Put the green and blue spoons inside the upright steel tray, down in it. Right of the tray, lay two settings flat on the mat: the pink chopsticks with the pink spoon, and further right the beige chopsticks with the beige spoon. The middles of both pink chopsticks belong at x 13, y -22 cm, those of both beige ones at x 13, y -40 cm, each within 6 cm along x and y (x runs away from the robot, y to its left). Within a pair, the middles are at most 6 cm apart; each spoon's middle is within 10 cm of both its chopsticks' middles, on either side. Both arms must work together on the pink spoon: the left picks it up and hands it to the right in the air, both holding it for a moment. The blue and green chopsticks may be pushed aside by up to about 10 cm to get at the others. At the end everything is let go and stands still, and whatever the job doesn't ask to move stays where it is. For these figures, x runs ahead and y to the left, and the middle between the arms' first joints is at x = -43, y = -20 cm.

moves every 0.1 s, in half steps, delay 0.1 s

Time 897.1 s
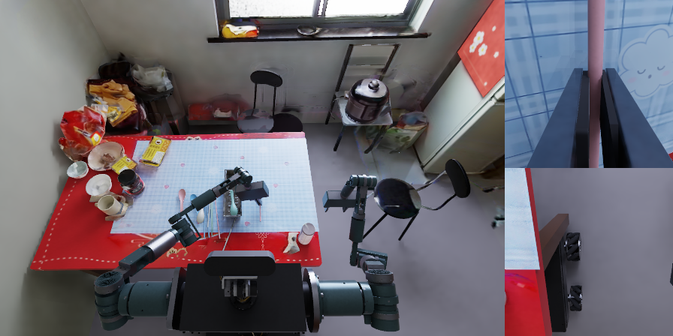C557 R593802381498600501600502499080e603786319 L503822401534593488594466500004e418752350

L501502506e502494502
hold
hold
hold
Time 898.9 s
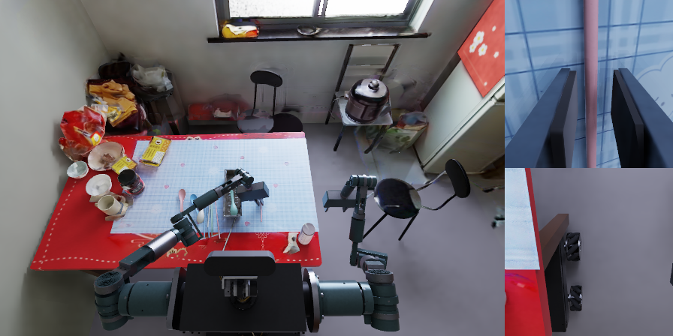C557 R593802381498600501600502499080e603786319 L504827403534593489594466500016e420750350

L485444496506498513500
L471450491509498527500
L460452487509498529500
L454450483509498529500
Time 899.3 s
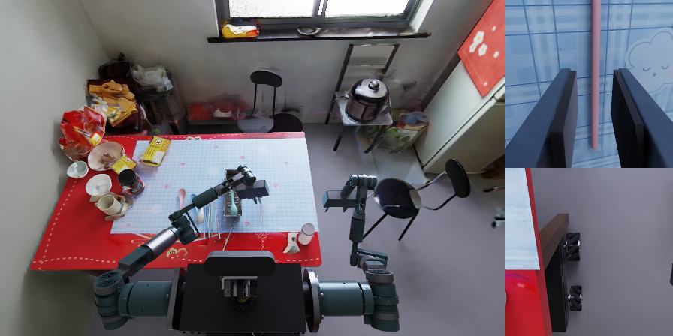C557 R593802381498600501600502499080e603786319 L500817401522597492598478501016e418748351

L448450482510498531500
L446448482510498531500
L469470490506500517500
L494492499e502508496
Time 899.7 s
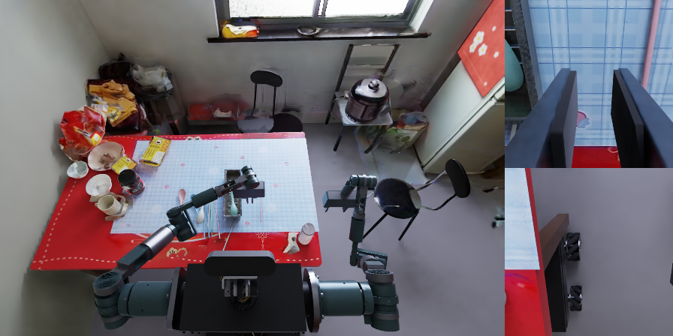C557 R593802381498600501600502499080e603786319 L489807397501600499600499501016e417745353

Le503510494
hold
hold
hold
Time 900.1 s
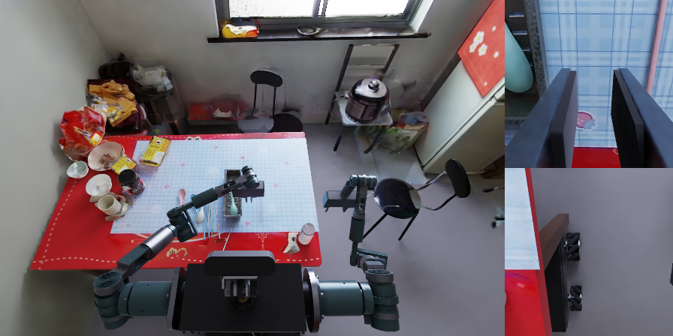C557 R593802381498600501600502499080e603786319 L488806398499600500600501501016e417746353

hold
L494504499e492508499
L475512493498500498500e475524497
L452520485e453544491
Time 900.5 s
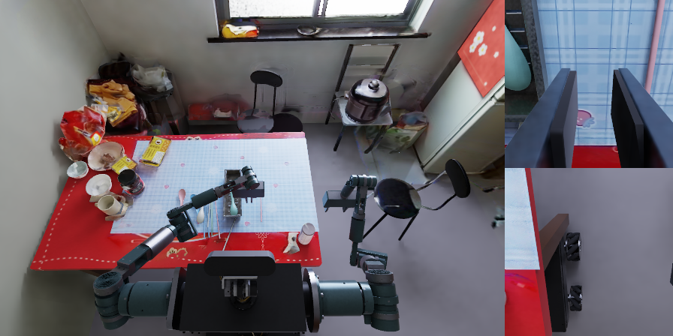C557 R593802381498600501600502499080e603786319 L488806397500600499600500501016e415748353

L431528478496502496500e432560484
L412532470e417570475
L393534464e405576465
L382532457e398576453
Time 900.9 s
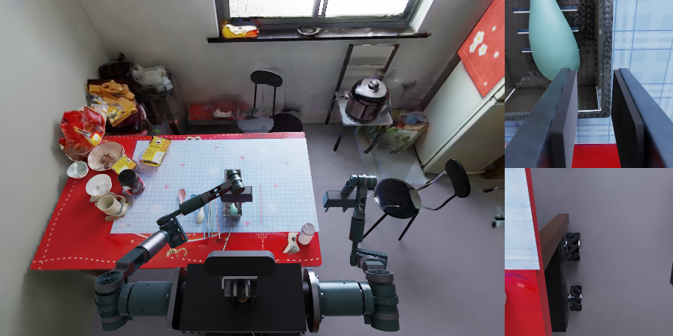C557 R593802381498600501600502499080e603786319 L472811392502600497600498500016e401759349

L376526452e395568446
L377520450500498500500e399558441
L387512449502498502500e408548440
L404506453e425536446
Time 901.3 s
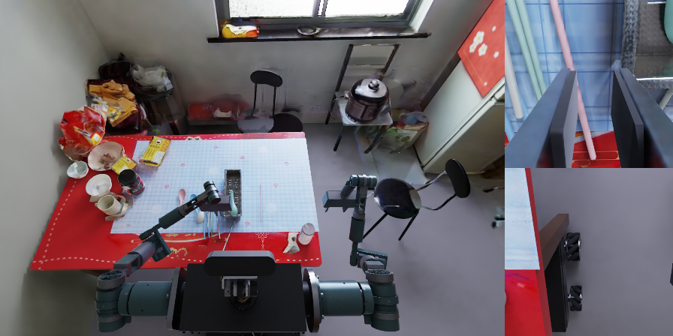C557 R593802381498600501600502499080e603786319 L447816382502600498600498500016e381772338

L427502462502498502500e443524458
L455502479e465512474
L483502492e487504489
L496500498
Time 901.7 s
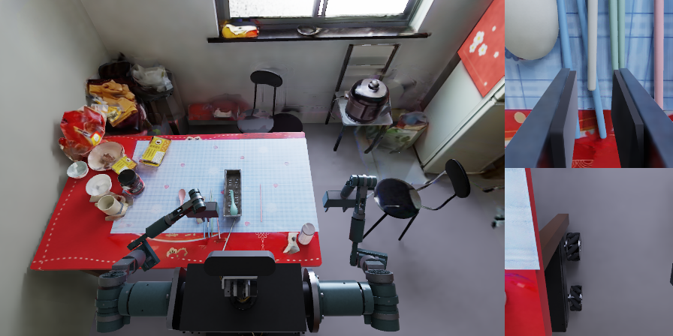C557 R593802381498600501600502499080e603786319 L434816376500600499600500501016e370777331

hold
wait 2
L501522512e502502498
L502564534e505506493
L498572536e505508493
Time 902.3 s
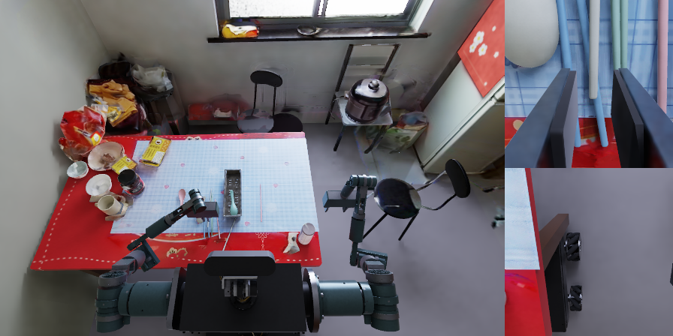C557 R593802381498600501600502499080e603786319 L434820378500600500600500501016e370777330

L496538515e504504496
L498508502
hold
hold
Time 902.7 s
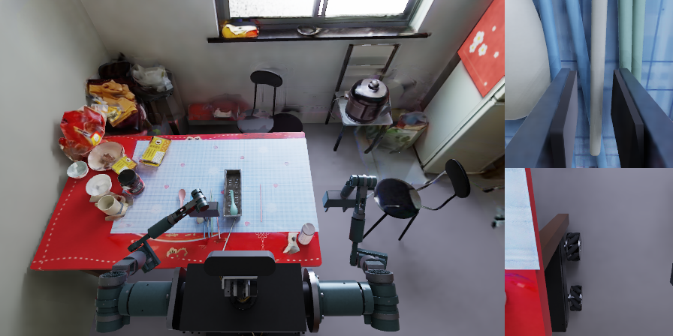C557 R593802381498600501600502499080e603786319 L433827381500600499600500501016e371778329

hold
L500502500
L500504500
L500504500
L500506500
L500506500
L500506500
L500504500e511510493
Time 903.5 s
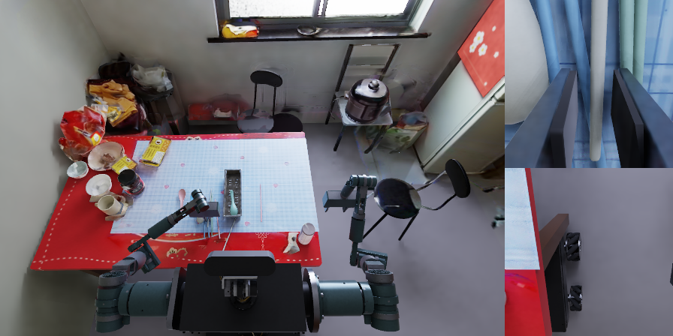C557 R593802381498600501600502499080e603786319 L434828381500600499600500501016e371779329

L500504500e511510491
L502506498
L502506498
L500500500
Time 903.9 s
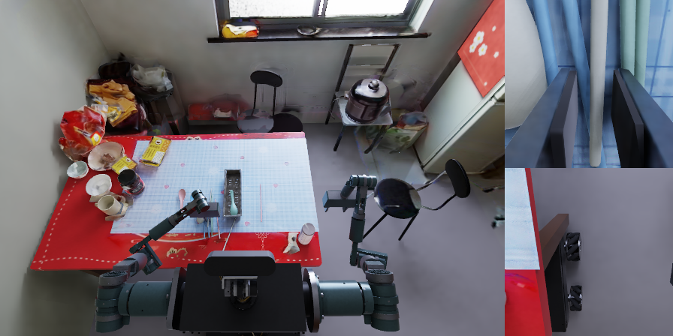C557 R593802381498600501600502499080e603786319 L434829381500600499600500501016e372780328

L500500500
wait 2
L500500500
L500498500
L500498500500500500490
L500500500500500500490
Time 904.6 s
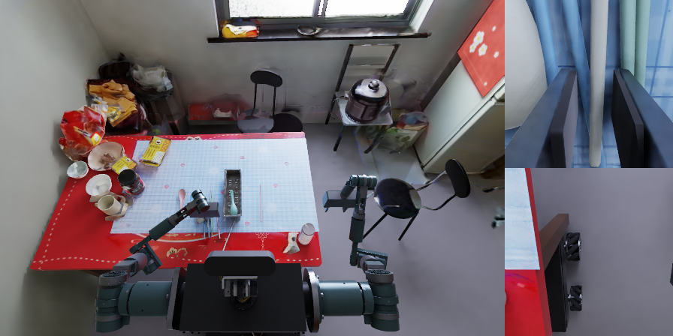C557 R593802381498600501600502499080e603786319 L433829381500600499600500501012e372780328

hold
hold
hold
hold
